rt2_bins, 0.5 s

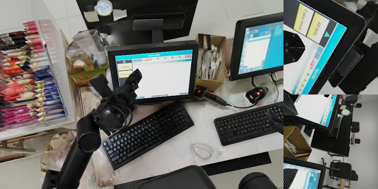R 269 -447 395, 90 35 -28, 37 -93 3, 103. L 504 -19 286, 71 -54 -45, -16 -74 65, 0. Camera 177 39 1145, 26 -6 -96, -22 -97 0

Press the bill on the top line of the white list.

0 128 128 128 128 128 128 0 131 124 129 128 128 128 255
